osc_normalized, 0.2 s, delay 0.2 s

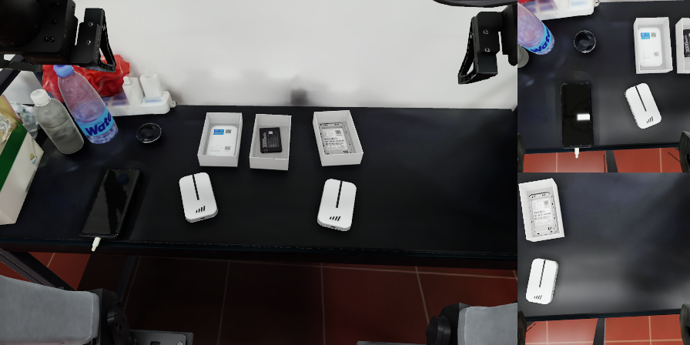R 278 -275 309, 46 1 -89, -1 -100 -2, 98. L 279 267 322, 51 -2 -86, -3 -100 1, 98. Camera -89 0 563, 63 6 -78, 5 -100 -3

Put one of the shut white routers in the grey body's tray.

[-0.024, 0.163, -0.205, -0.004, -0.041, -0.053, -1.00, 0.000, 0.000, 0.000, 0.000, 0.000, 0.000, -1.00]
